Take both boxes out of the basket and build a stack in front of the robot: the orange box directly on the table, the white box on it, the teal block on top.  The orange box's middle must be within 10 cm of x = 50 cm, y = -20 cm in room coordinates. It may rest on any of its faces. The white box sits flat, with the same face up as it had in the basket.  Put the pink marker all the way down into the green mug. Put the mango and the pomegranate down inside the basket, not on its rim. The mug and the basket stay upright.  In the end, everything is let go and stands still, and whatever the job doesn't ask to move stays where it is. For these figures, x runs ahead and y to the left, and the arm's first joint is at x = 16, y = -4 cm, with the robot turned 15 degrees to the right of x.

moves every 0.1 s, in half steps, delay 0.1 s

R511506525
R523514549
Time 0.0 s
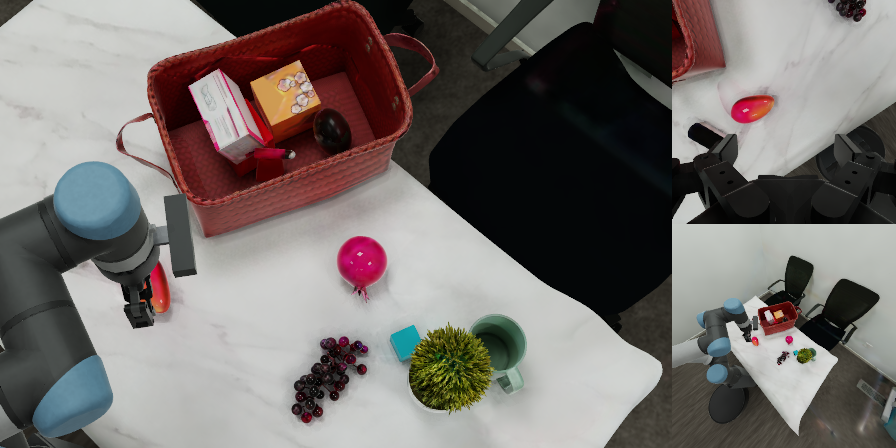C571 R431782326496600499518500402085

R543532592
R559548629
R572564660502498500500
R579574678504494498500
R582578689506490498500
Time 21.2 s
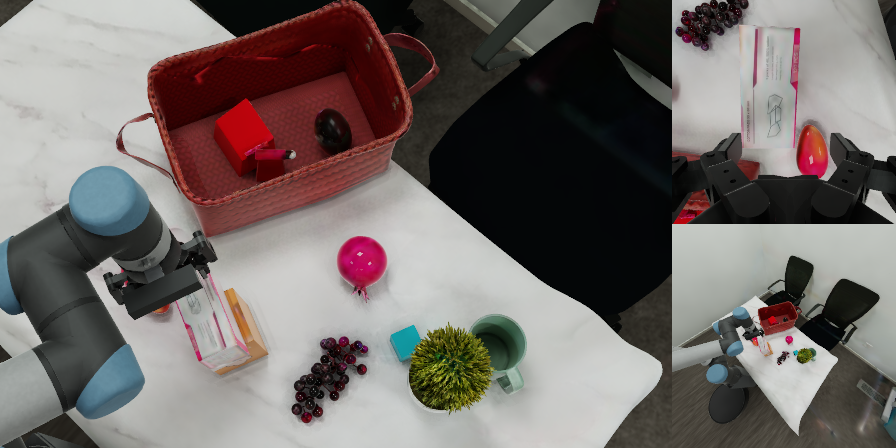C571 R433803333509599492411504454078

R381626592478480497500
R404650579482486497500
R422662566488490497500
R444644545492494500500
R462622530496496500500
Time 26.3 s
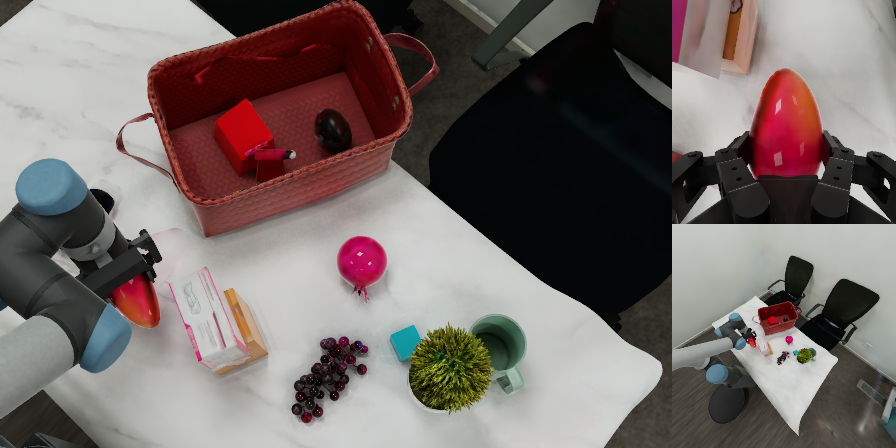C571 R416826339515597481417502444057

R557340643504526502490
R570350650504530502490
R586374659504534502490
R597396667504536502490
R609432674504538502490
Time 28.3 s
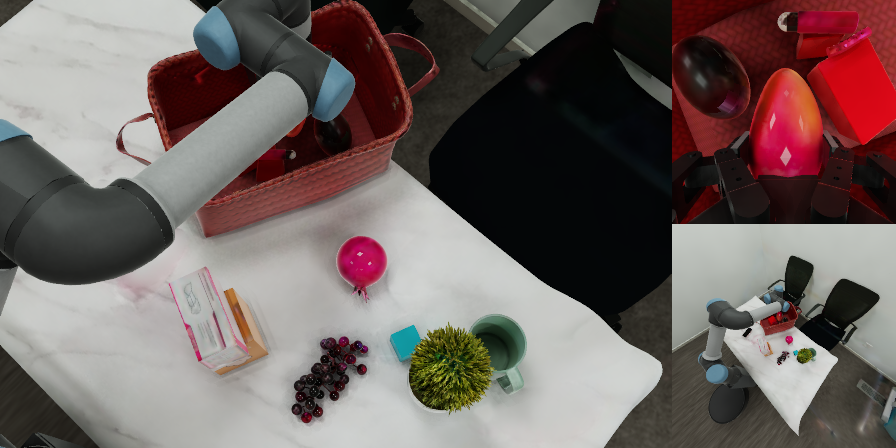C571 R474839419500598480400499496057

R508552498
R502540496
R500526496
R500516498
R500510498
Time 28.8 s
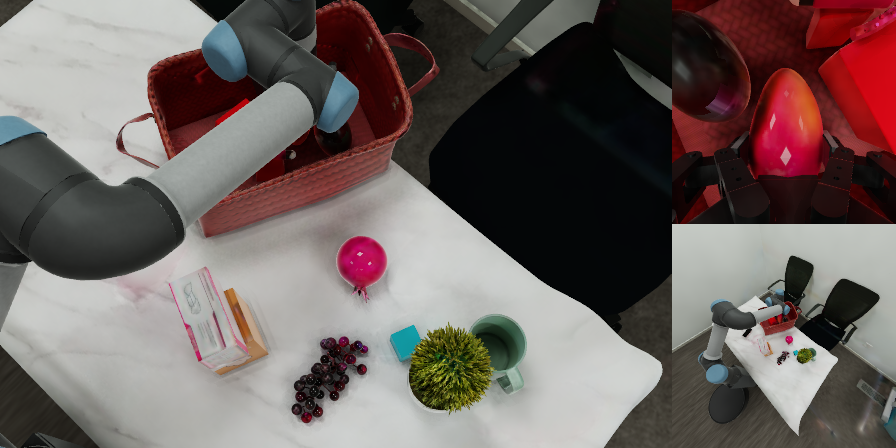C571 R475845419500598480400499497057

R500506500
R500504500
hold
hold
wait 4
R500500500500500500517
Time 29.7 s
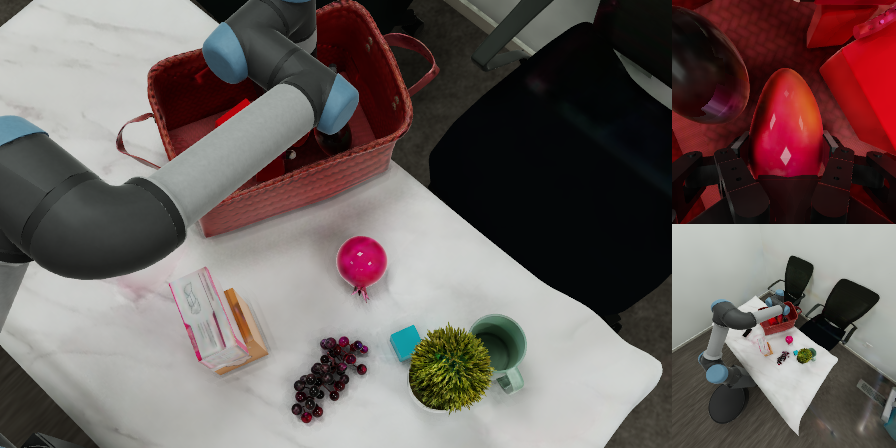C571 R475846419500598480400499497057

R500498500500500500517
R500498500500500500517
R500498500500500500517
R500470506500502500512
R499442510
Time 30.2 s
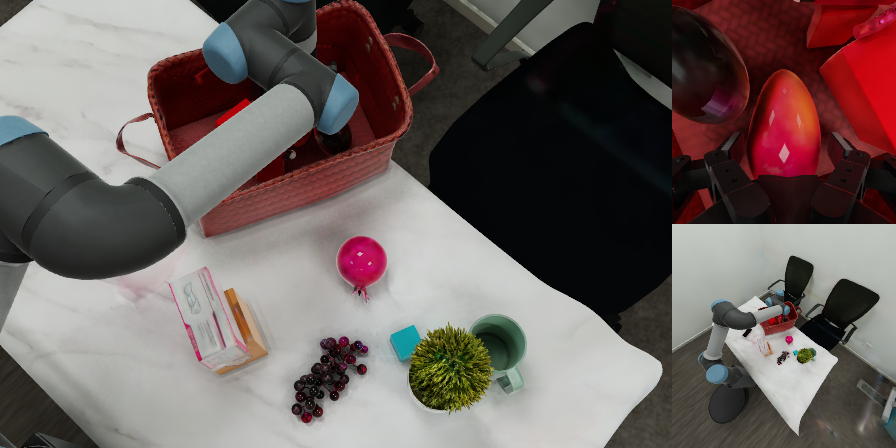C571 R475846419500598480400499497074

R506402508498524502500
R510366505494546506500
R514356495488574507500
R517354485483594509500
R521364475476608509460
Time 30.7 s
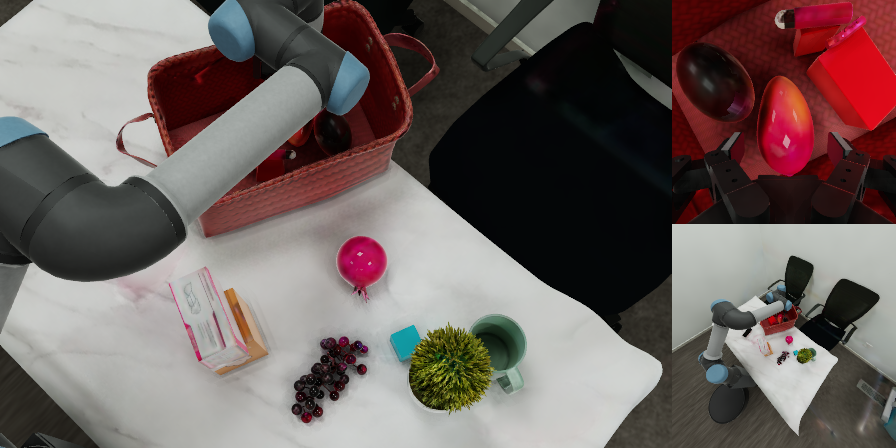C571 R476830419493597478402497518074

R522378469472616509460
R526394461464618506460
R528406453460618506490
R527430439454618504475
R522450425448616503490
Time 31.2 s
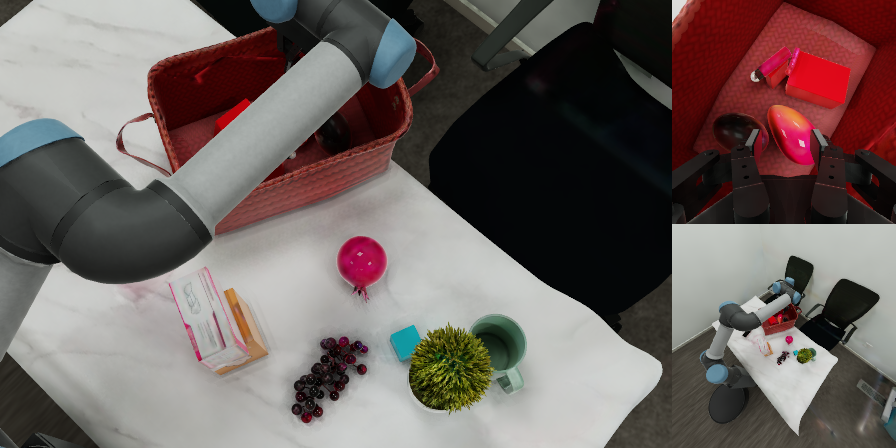C571 R480814414473592472429501571034

R510492418444614501500
R500526418438610501500
R486564423438602501500
R474590429438592499500
R467592442452570499500
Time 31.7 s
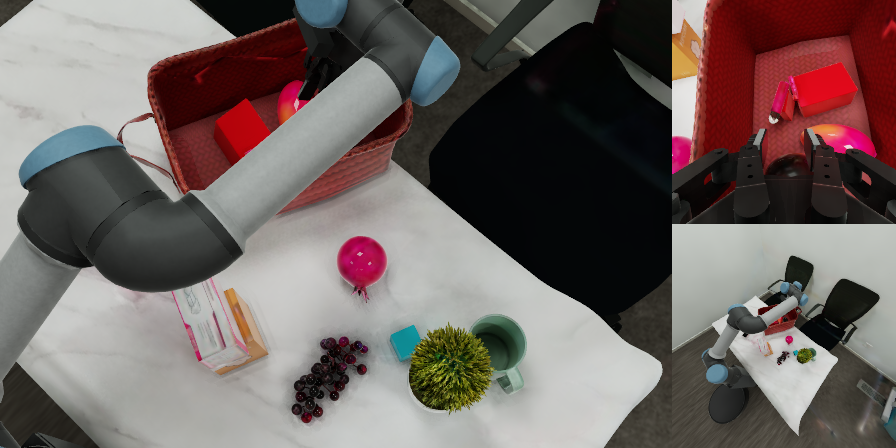C571 R481816402454582466478527594033

R464586452464548500500
R472562468478530499500
R481536479488516499500
R489516489494508500500
R494504494
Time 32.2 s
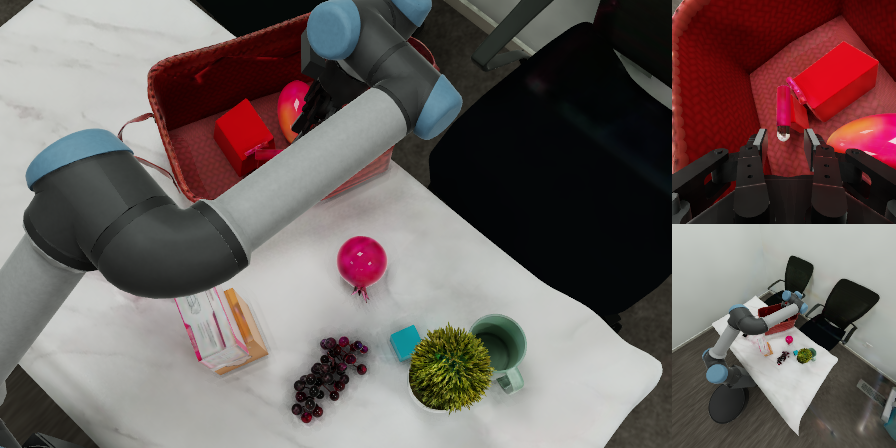C571 R477827396447577464497541591033

R498498498
R498496500
R500494500
R500494500
R500496500
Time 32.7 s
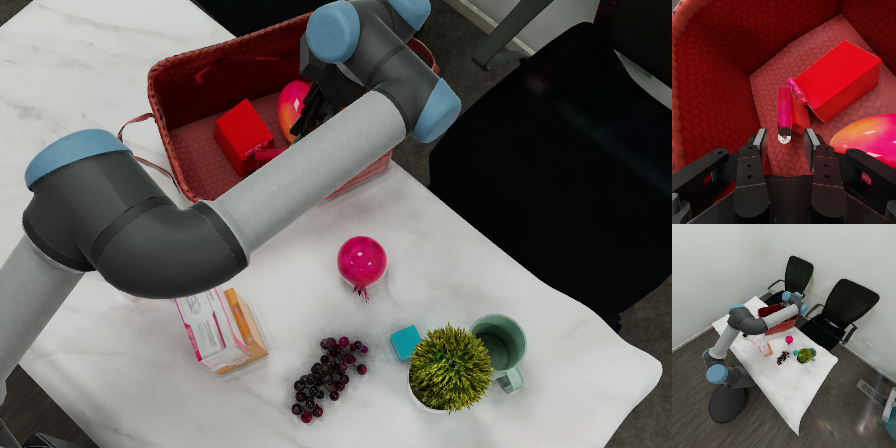C571 R476827396447577464498541591033

hold
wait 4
R492512496
R487522489500496502500
R481528487
R479532485
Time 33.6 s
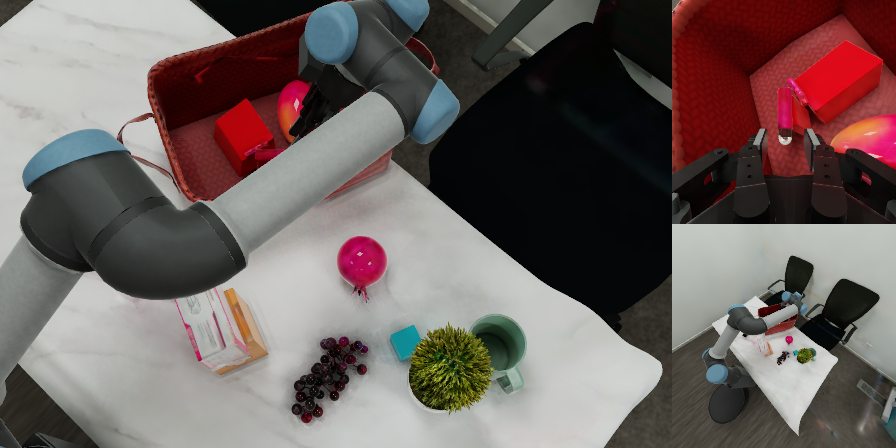C571 R476828395447577464498541591033

R479530485
R481526487
R484518491
R488512495
R492506498
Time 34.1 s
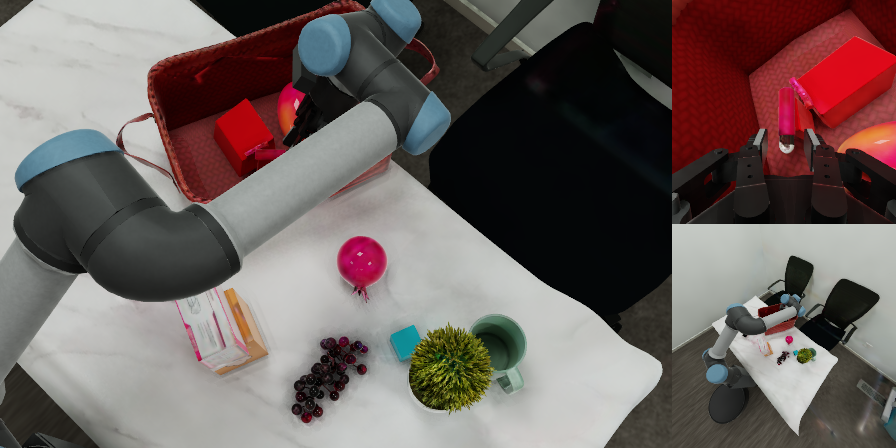C571 R473832393447576464497541591033

R494502500
R496500502500498500466
R498500502500498500466
R500498502500498500466
R502498502500498500467
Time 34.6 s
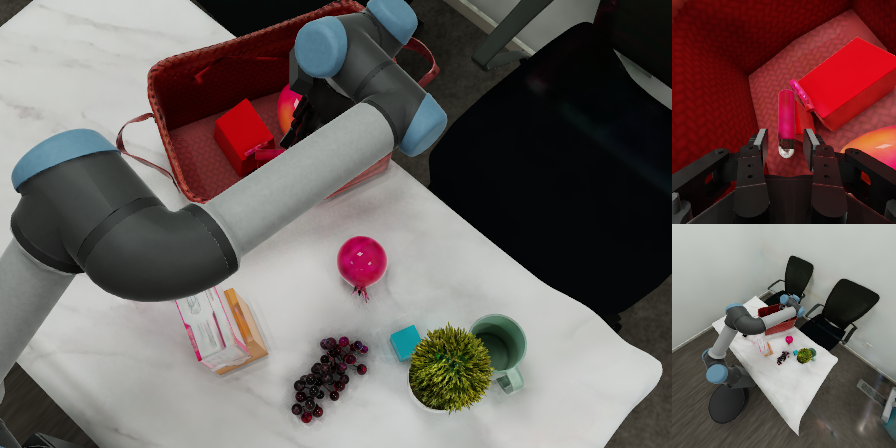C571 R472833393447576463496541591018

R502498500500500500482
R502498500500500500484
R502500500500500500484
R502502500500500500484
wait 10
R516476509502498502490
R531450518
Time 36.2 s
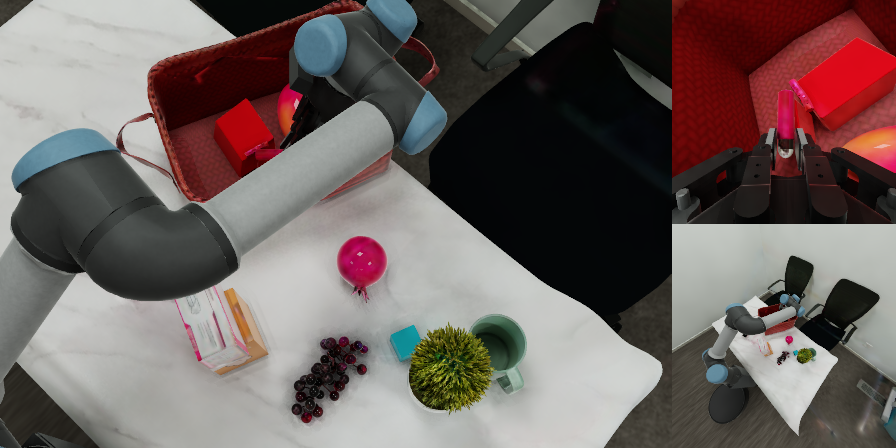C571 R473832393447576463495541591017

R555402521516480509490
R573362520527466515490
R580340496545442522490
R581330474559424529490
R579348446568412534490
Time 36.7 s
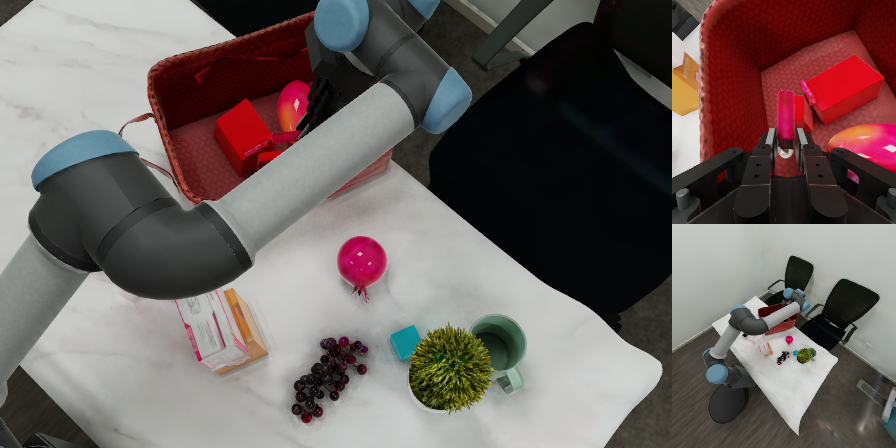C571 R482815396448578464477528593017

R578368428574404536490
R583404416576398536490
R587432408576396534490
R589462409576394534490
R591484411576392532490
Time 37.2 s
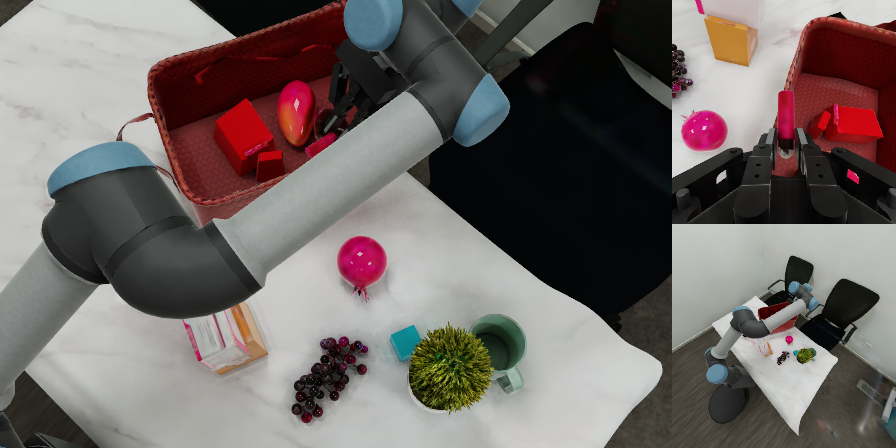C571 R495801384450581469432485572017

R589498413577392530490
R589508415577392530490
R587510414575390528490
R585510414575390526490
R583506412573388524490
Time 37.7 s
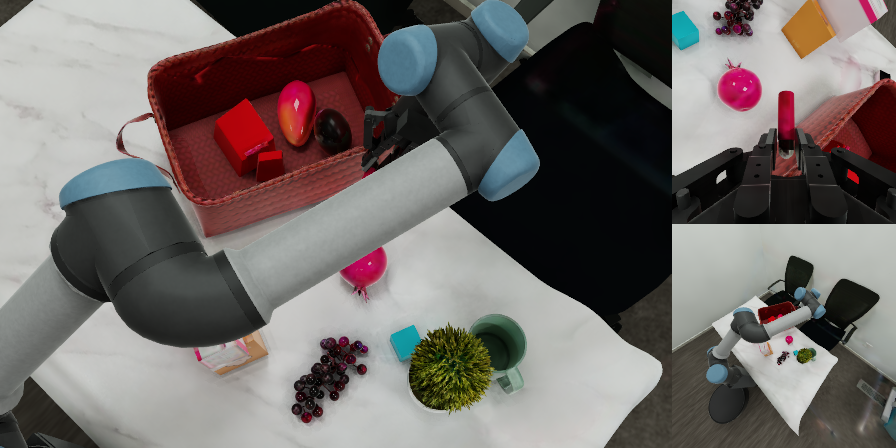C571 R508802371452584474412454512016

R583502410573388524490
R583498408571386522490
R583494406571386522490
R583494404569384520490
R585492400569384518490
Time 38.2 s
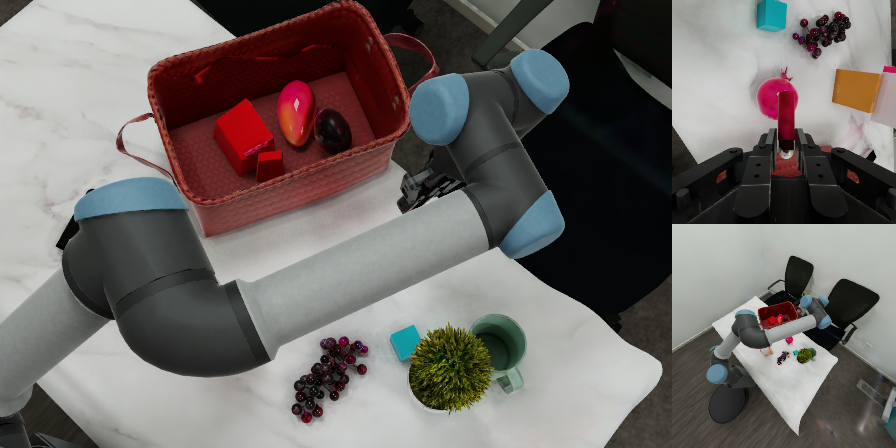C571 R521804358455587479432452445016

R590494395569384516490
R592496391569384516490
R597500377567384514490
R601506363565382511490
R602518345560392509490
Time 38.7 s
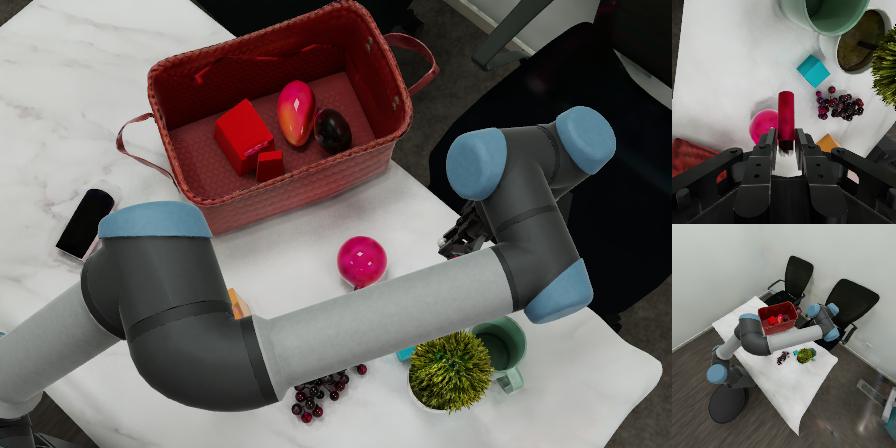C571 R535804341458590485483476404016

R603530329554400507490
R584540342540426506490
R565546359528448503490
R541538400516470503490
R523526437508484502490
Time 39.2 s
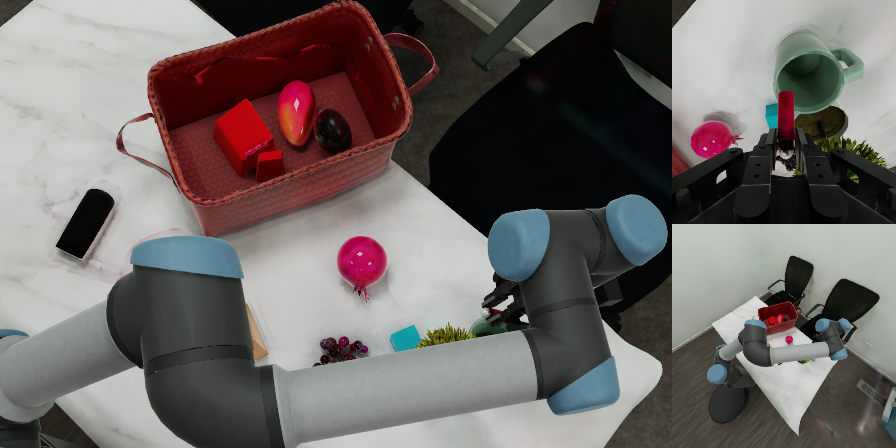C571 R548809319461591489524499403016

R512516467504492500490
R505508484
R502504492
R500502496
hold
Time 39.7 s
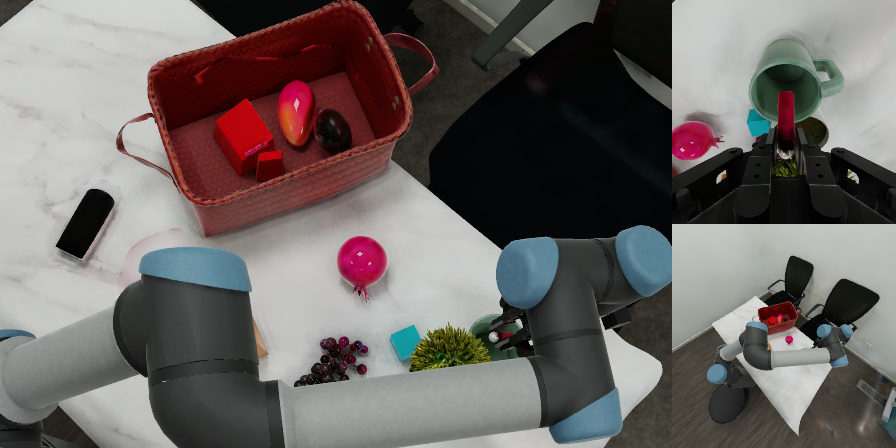C571 R550811315461591489528501404016

hold
hold
R500496502
R500494502
R500496502
R500496502
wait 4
R500528502
R498556502500500498490
R498590502500500496490
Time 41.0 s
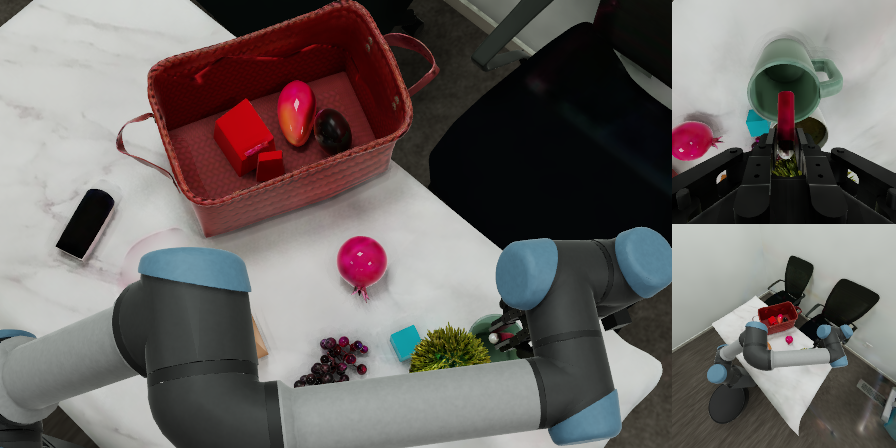C571 R550812314461592489528501404016

R498614502500502494490
R498610502500502494490
R496600502
R496578500
R496560500
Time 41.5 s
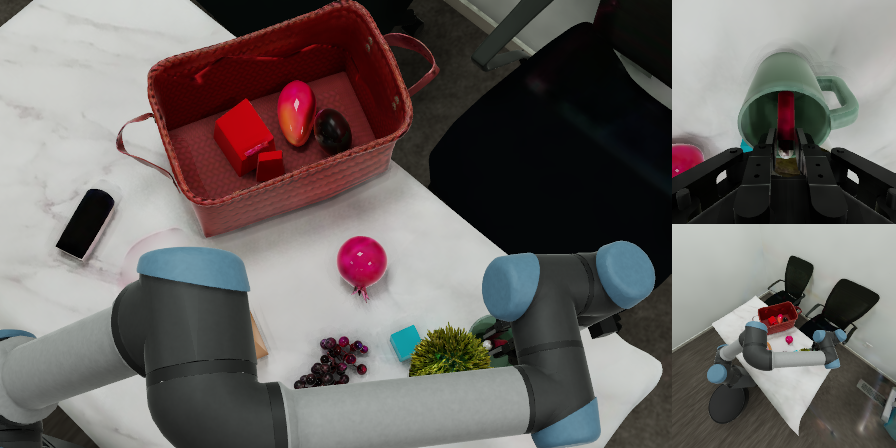C571 R550827315464593490527500404016

R498542500
R498530500
R498522500
R498518500
R496516500
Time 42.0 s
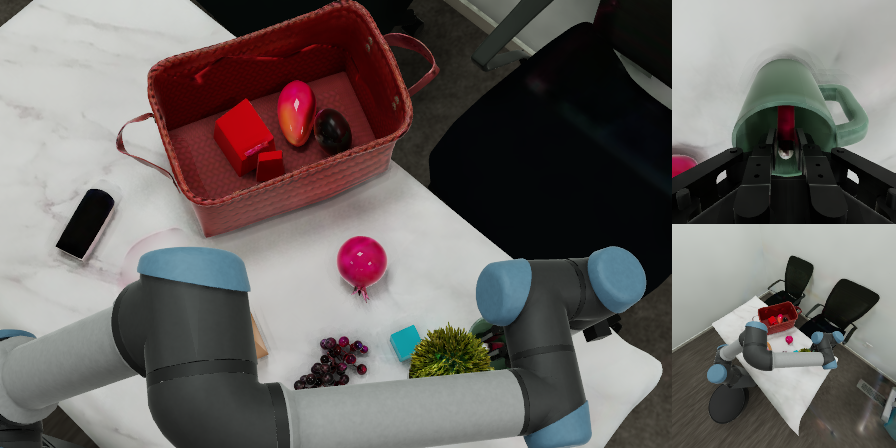C571 R550830315465593490527500404016

R496514500
R498510500
R498506500
hold
hold
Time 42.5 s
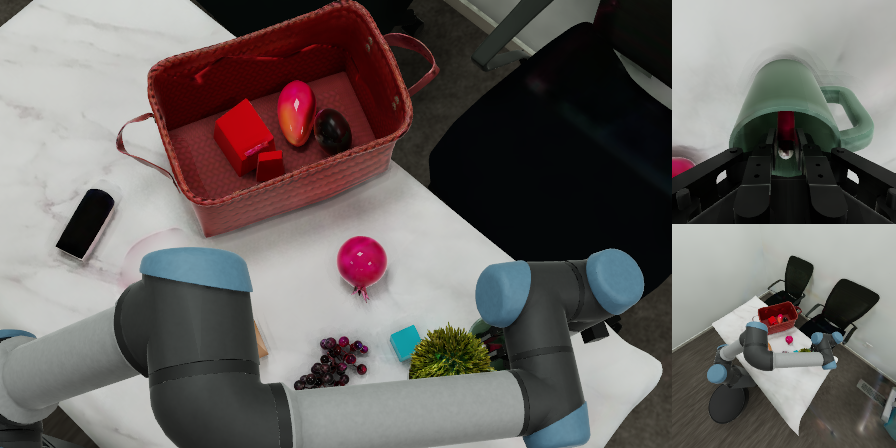C571 R549832315464593490527500404016

hold
hold
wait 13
R502498500500500498514
R502498500500500500506
R502498500500500500506
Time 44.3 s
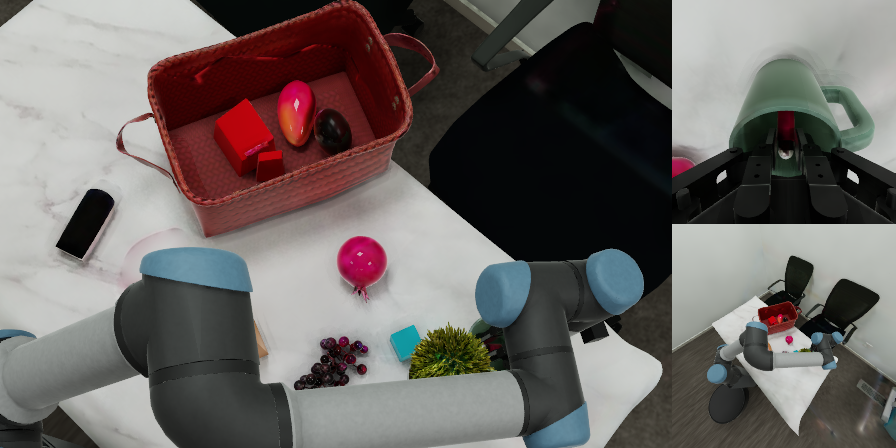C571 R549832315464593490527500404016

R500498500500500500506
R508472508500498500500
R513444515
R504412544504486496500
R490390572506476492500
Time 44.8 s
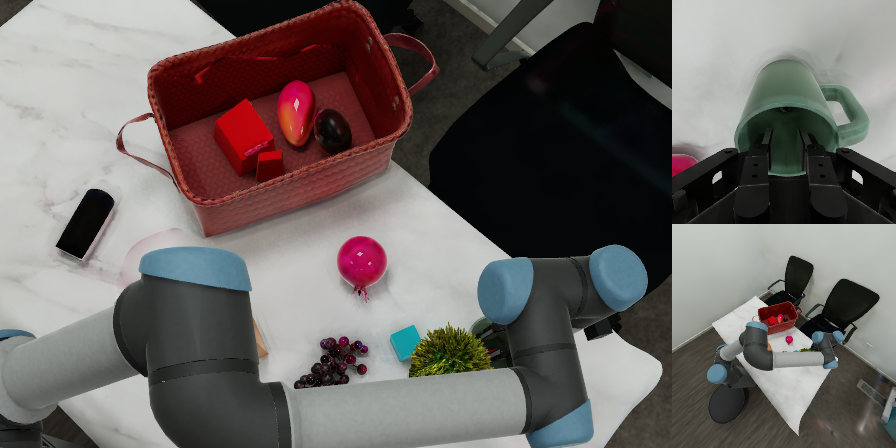C571 R550829315464593490527500404022

R452400606511458489540
R419412632513442483540
R380454640515426479540
R350492640515414477540
R327530627511408477540
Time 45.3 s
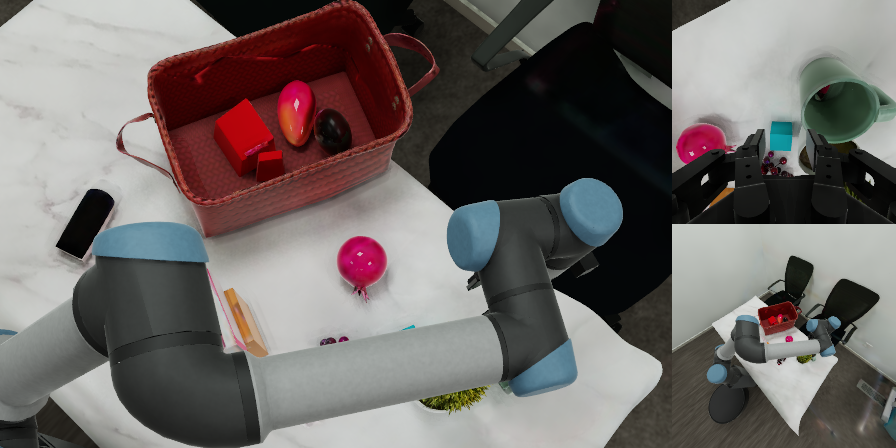C571 R540815333475596488553502415052

R314558612509408476533
R311568598505420480523
R313570588503434484521
R342562570501454488508
R373554553500470492500
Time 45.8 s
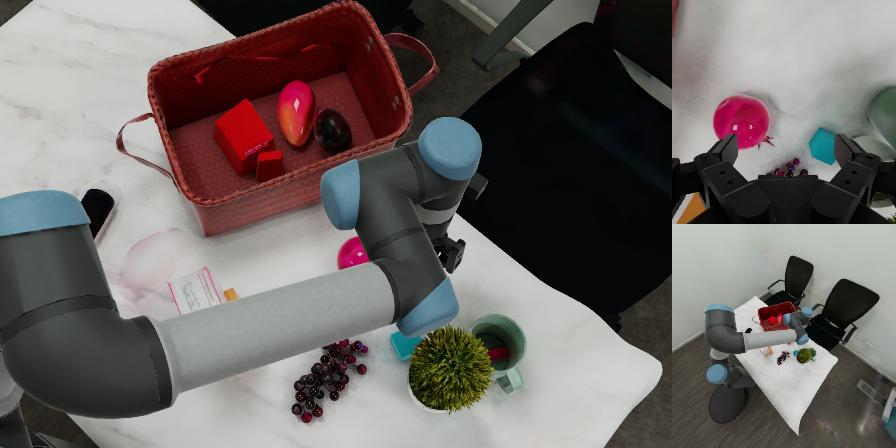C571 R514823350492598484583498444085

R414538534500482496500
R447526517500490498500
R472516509
R486510503
R492506500
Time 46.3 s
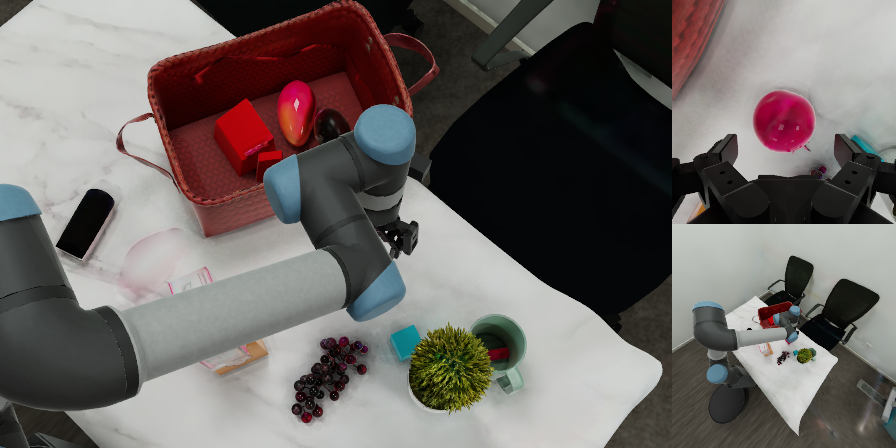C571 R504827354495599484587496450085

R496504500
R496504500
R498502500
hold
hold
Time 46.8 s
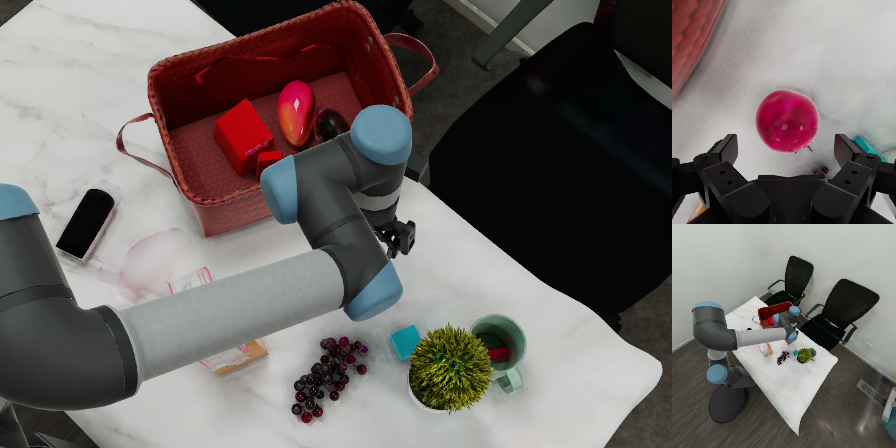C571 R503828354495599484587496451085

hold
R502516496500508500500
R504532494502514500500
R503560488502516500500
R503584486502514500500
R499594484502510502500
R499596484500506502500
R497584486
